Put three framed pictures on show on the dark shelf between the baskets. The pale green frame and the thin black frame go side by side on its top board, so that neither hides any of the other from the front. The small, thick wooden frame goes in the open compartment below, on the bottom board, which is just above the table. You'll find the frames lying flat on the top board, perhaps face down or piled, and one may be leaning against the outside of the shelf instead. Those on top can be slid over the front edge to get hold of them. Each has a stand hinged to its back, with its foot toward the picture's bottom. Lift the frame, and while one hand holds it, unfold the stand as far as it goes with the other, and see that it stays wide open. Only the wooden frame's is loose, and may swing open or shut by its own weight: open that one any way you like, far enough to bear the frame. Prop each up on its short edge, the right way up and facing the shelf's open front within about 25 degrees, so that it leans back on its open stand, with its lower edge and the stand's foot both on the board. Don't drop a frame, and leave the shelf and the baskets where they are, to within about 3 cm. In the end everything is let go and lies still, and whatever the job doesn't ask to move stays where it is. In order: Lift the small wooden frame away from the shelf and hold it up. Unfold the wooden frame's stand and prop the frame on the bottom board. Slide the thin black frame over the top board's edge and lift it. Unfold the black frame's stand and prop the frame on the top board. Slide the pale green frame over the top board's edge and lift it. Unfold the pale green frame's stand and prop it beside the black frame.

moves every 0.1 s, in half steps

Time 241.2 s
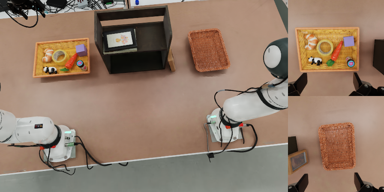C572 R609665432498600494600503504090e622615320 L359678413503600499600497508089e361613294

R483518484503504492473
R465534466506506484473
R448550453508510477474
R457538452508508479490
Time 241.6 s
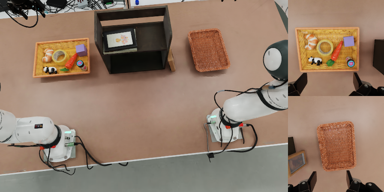C572 R604670430503600494600497501062e621614318 L359678413503600499600497508089e361613294

R457536442510508477500
R464534438512508475500
R462542436515510473500
R471532447514508479500
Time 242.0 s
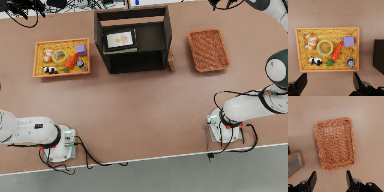C572 R597676423514599496599486497063e620613311 L359678413503600499600497508089e361613294

R469534445516506479500
R469536443518506480500
R464542438518506478500
R473532449516504481500
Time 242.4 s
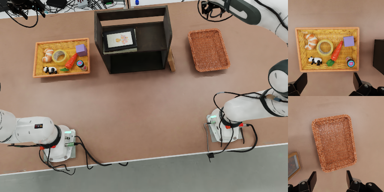C572 R590683416523597500597477494063e620612305 L359678413503600499600497508089e361613294

R471532447520502482500
R471532447522502482500
R466538440524502482500
R475528449521500486500
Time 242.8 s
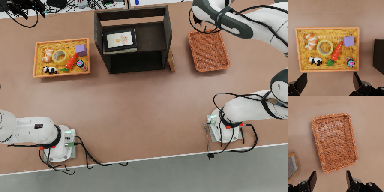C572 R583690409531595506595470491063e619612300 L359678413503600499600497508089e361613294

R473530449523498486500
R473530449525498486500
R465536444528496485500
R476526453523496488500
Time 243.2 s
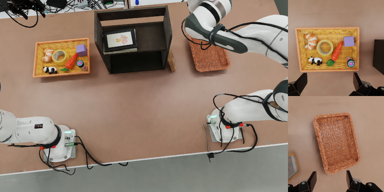C572 R577696402537592514593465490063e619612295 L359678413503600499600497508089e361613294

R472528453525494490500
R470530453527494493500
R465536450529492491500
R476524459525494492500
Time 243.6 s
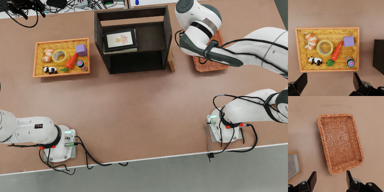C572 R570703395540589523592462490063e619613291 L359678413503600499600497508089e361613294

R472526459527492495500
R468528461528490497500
R460534456530488497500
R473524463524490498500
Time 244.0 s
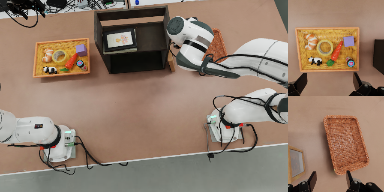C572 R563710389540585533592461490063e619613288 L359678413503600499600497508089e361613294

R469526465526488501500
R465528472528484503500
R455536469530482503500
R468524475524486502500
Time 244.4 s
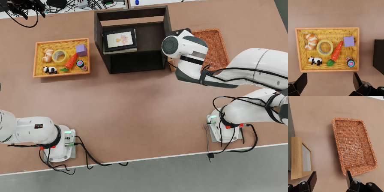C572 R556716384536582544592463493063e618613286 L359678413503600499600497508089e361613294

R464528476522484504500
R455532486523482508500
R447538487523480508500
R457534488519484508500
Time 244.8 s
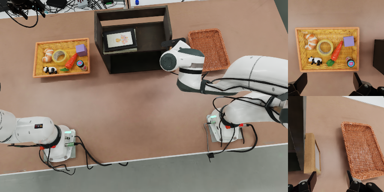C572 R549722381530578555594466498063e618614284 L359678413503600499600497508089e361613294

R459534490515484508500
R462532496511486507500
R464530500511488507500
R468528501509490507500
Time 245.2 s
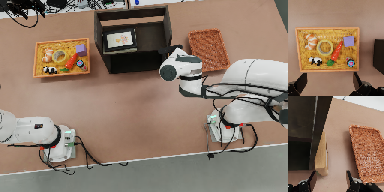C572 R544726379523576561595468503063e616614285 L359678413503600499600497508089e361613294

R470526503507490507500
R476522504506492505500
R479518506506494505500
R480516504506494505500
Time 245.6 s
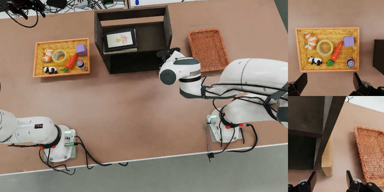C572 R541729378520575563595470506063e615613287 L359678413503600499600497508089e361613294

R480516504508494505500
R480516504506494505500
R485512505506496505500
R489508505
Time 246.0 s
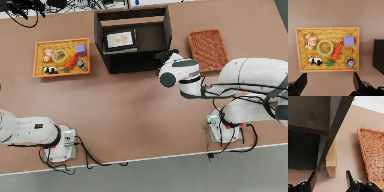C572 R539731378517574565595471508063e614613288 L359678413503600499600497508089e361613294

R493504505
R495502506
R495502506
R497502506
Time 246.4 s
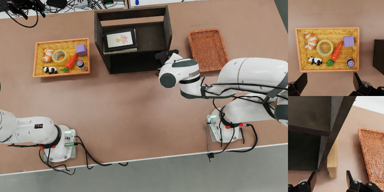C572 R538731379516574566595471508063e613613289 L359678413503600499600497508089e361613294

R498502502
hold
hold
hold
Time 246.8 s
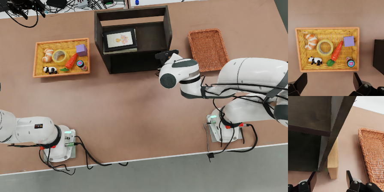C572 R538731379516573566596472508063e613613289 L359678413503600499600497508089e361613294

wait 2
R505514513
R508528525
R511538531498498502500
R511544531
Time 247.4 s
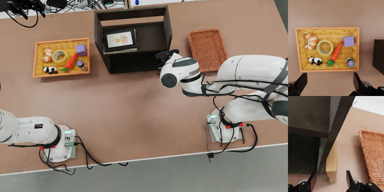C572 R539734382515573567596472509063e612613292 L359678413503600499600497508089e361613294

R509540527
R506526517
R501518512
R499510512
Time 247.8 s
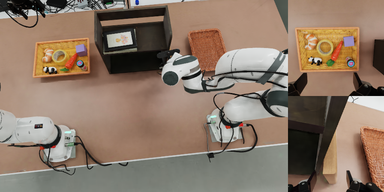C572 R541739385515574566596472509063e610613297 L359678413503600499600497508089e361613294

R496506516502498500500
R498508518
R498510518
R498512518
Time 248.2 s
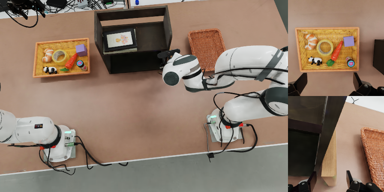C572 R542741386514573567596472510063e609613299 L359678413503600499600497508089e361613294

R497508514
R493502511
R491498509
R491494509
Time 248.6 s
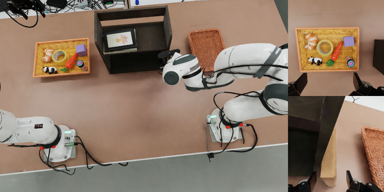C572 R542742387514574566596472510063e609613301 L359678413503600499600497508089e361613294

R493494507502500502460
R493494507502500502460
R495496508500500502460
R497498506500500500460
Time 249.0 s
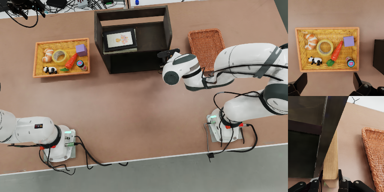C572 R541742387514573567596473510030e609613301 L359678413503600499600497508089e361613294

R500500504500500500471
R500500502500500500472
R500500502500500500472
R500500502500500500472
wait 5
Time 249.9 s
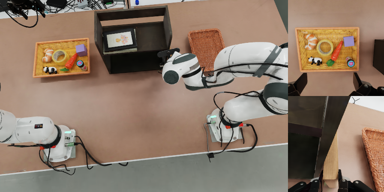C572 R541742388513573567596473510029e609613302 L359678413503600499600497508089e361613294

hold
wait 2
R507490493 L526502482503508494471
R515480489 L549506467503516488471
R522472484 L573508449506524482471
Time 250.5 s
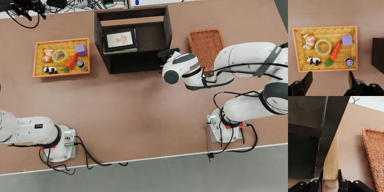C572 R541742388513573567596474510029e609613302 L362679412505600498600495505067e361613293

R522470484 L565504450508520485487
R527454470 L568500442508520483500
R532438459 L571500437510522481500
R537422451 L579502433510526479500
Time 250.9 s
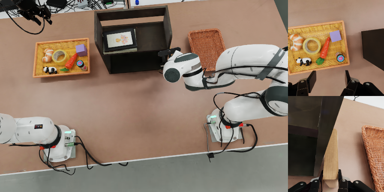C572 R542740386514576564596474510029e611613298 L372680406514599499599486494060e363611286

R536424459508498499490 L564502444510520485500
R537416455508500499490 L566504442510522483500
R537412451508502501490 L572504441510522481500
R535408445506504501490 L580506438510526479500
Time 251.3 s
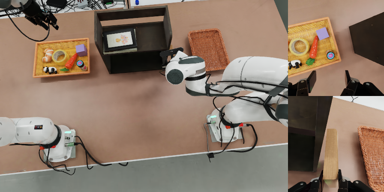C572 R543732381513576564596474510029e616613286 L382681399522598500596479483060e363610279

R535420455508504501490 L563504448510520483500
R530430459506510501490 L566502446510520483500
R528442465502516504490 L570502443510522481500
R524448464497520506490 L580502438512524479500
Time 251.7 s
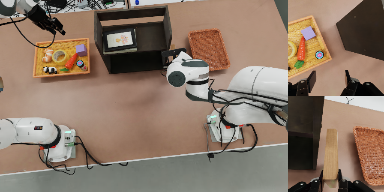C572 R545725376515575564597476505029e622615278 L392682392529596500592472472060e364610273

R519456472498516504490 L563500448510518483500
R510456475497518506490 L566500446512518481500
R504458476497524506490 L570500443512520479500
R501458474495528510490 L578502437512522477500
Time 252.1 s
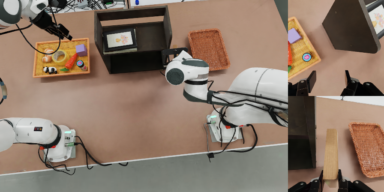C572 R545722374518577561598479497029e623615277 L402683385538593499586465462060e364610267

R498462476497524508490 L561502448512518483500
R493468471495526510490 L564500446512518481500
R491472469493528509490 L570498445512518479500
R487474467491532511490 L578498437514520477500
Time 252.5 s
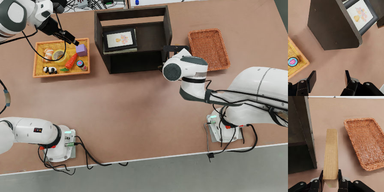C572 R544718373522579557598484485029e623615277 L412684378545589498578459453060e363610261

R487480469493524507490 L561498448512516481500
R483484470491526507490 L564500446512516481500
R481488472489528509490 L568500446514516479500
R479486472487532511490 L578500441514518475500
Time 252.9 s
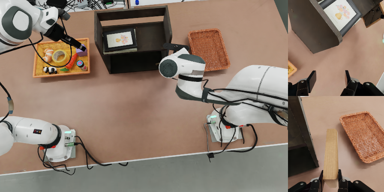C572 R542716371524581553596488474029e622615279 L422685372553585497570455444060e361611257

R480488476487526507490 L563500452512514481500
R478488478487526507490 L565502450514516479500
R476488478485528509490 L569500450514516477500
R474488477485532511490 L580500445516518475500
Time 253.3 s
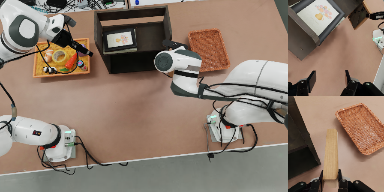C572 R540715370526585546593491463029e619614282 L432686365561580496560451437060e360612254

R478488478487526507490 L563500456514514481500
R476486478487526507490 L565502454514514479500
R472488475485528509490 L571500455516514477500
R468486473483530508490 L579502451517516473500
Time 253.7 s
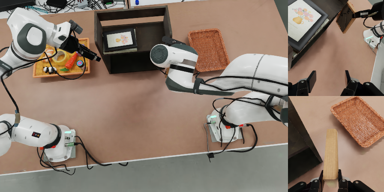C572 R537714370528588540588494452029e617613287 L443687360568573495549449429060e358612253

R474486475485524507490 L562502460514512479500
R470486475483524506490 L564506462516510479500
R467486473481526508490 L570506467518510478500
R463484468481530510490 L582510464519512474500
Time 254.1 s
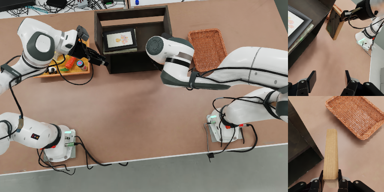C572 R533713370528590532582494443029e614613292 L454689355575566494539450423060e357612253

R467486471483524508490 L563510470514510481500
R465486468481524506490 L565518474516510481500
R461486466481526508490 L574522483516510479500
R457484464479528508490 L588528484518510478500
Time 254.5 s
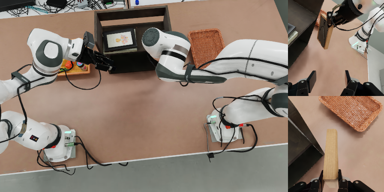C572 R529712369528593524575494434029e611613297 L464691350581559495529452417060e356612254

R461484466481522508490 L571528489514508483500
R451480463477528510490 L545520496509506491500
R442476458473534511490 L522508504505502494500
R428470455467540513490 L511494509505500494500
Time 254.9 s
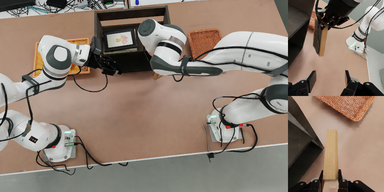C572 R524710368526596513564493424029e609614303 L470695348583556494524454415060e358611259

R416466452463540512490 L511488509505498494500
R406462451460540514490 L509488509504498496500
R401460448458540514490 L507492507
R397454446456538514490 L506496503
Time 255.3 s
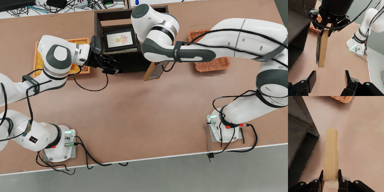C572 R513707365520598495548485414029e604616314 L470694349584555495524455414060e358611259

R395448444454538514490 L504498500
R397442442454532514490
R405440441457528512490
R415442441461522510490
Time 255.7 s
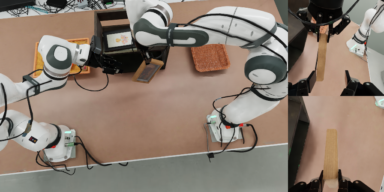C572 R501703363512596475533473410029e599620325 L471693349584555496524456414060e358611259

R437450446469512507490
R445454444473508507490
R451454443475508508490
R455452443477508508490
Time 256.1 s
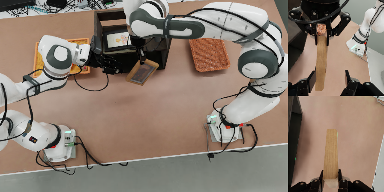C572 R494700362507594467528466410029e596623330 L471694349584555496524456414060e358611259

R459452446477506506490
R463454446479504506490
R463456446479502506490
R465458448479502506490
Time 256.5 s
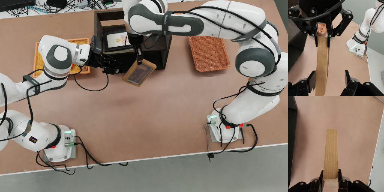C572 R491698361504593462525463411029e595625332 L471694349584555496525455414060e358611259

R465458448479502506490
R467460449482502504490
R473462451483502504490
R479464452485500505490
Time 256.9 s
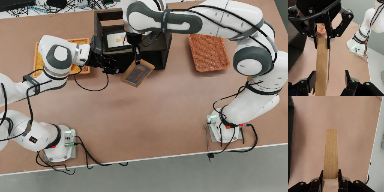C572 R489697360503591460523460411029e594626333 L471694349584555496524455414060e358611259

R483464452485498505490
R485464452487498505490
R485464452487498505490
R488470461490498503490
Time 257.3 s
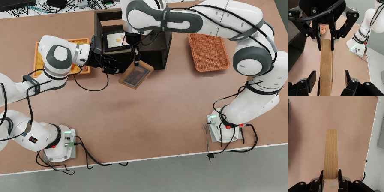C572 R487695357502590456524457413029e593626333 L471694349584555496524455414060e358611259

R493478473494498501490
R497490488
hold
hold
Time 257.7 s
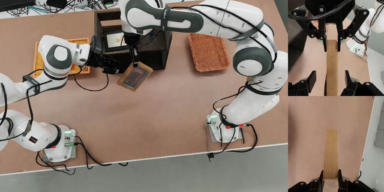C572 R486693354502589454525455414029e593626333 L471694349584555496524455414060e358611259

R502504502
R502504502
R502504502
R502504502
R502502502
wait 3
L520512498502500498500
L536522498506500499500
